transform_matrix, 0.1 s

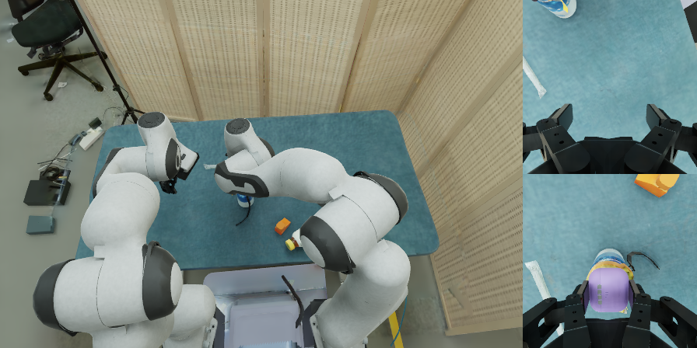R 457 57 166, 0 -1 -100, -98 20 0, 43. L 430 276 234, 0 0 -100, -91 41 0, 82. Camera -110 2 1204, 50 -1 -87, -2 -100 -1
right matrix: -0.201 -0.980 -0.002 0.457 -0.979 0.201 -0.009 0.057 0.009 0.000 -1.000 0.166; gripper: 0.043
left matrix: -0.415 -0.910 -0.003 0.430 -0.910 0.415 -0.002 0.276 0.004 0.002 -1.000 0.234; gripper: 0.082

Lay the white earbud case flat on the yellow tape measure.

right matrix: -0.202 -0.979 -0.006 0.458 -0.979 0.202 -0.008 0.059 0.009 0.004 -1.000 0.165; gripper: 0.003
left matrix: -0.415 -0.910 -0.004 0.430 -0.910 0.415 -0.002 0.276 0.003 0.003 -1.000 0.234
